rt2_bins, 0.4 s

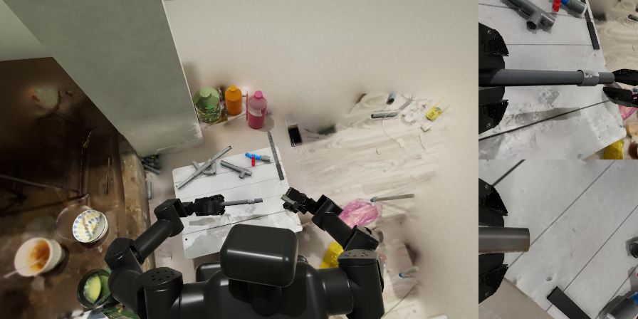R 394 -223 16, 39 33 -86, 79 -61 12, 31. L 377 114 137, 20 -60 -77, -97 0 -26, 21. Camera 57 43 1509, 37 -2 -93, -9 -100 -1

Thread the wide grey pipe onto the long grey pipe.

0 127 130 134 129 129 131 255 128 128 128 128 128 128 255
